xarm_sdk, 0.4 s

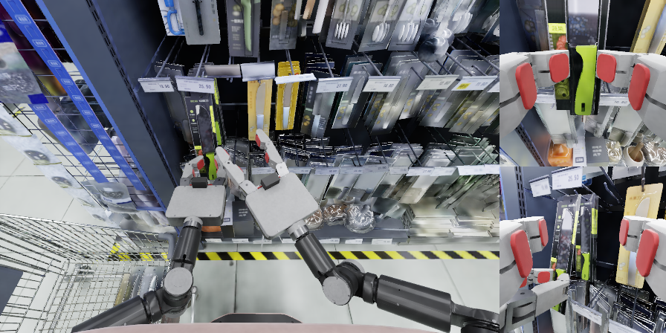R 550 42 989, 85 50 18, 51 -86 1, 106. L 613 153 853, 98 -1 -20, -1 -100 -1, 21. Base. Camera 80 1 1458, 64 2 -77, 1 -100 -2
right.set_servo_cartesian([550.0, 42.0, 988.7, 2.2, -79.6, -151.6])
right.set_gripper_position(850)
left.set_servo_cartesian([612.7, 153.5, 853.2, -177.1, -78.4, -3.5])
left.set_gripper_position(172)
base.move(0.0, 0.0, 0.0)

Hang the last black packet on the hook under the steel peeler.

right.set_servo_cartesian([550.0, 42.1, 988.6, 2.6, -79.6, -152.0])
left.set_servo_cartesian([616.2, 151.8, 882.5, -178.5, -77.9, -1.8])
left.set_gripper_position(167)
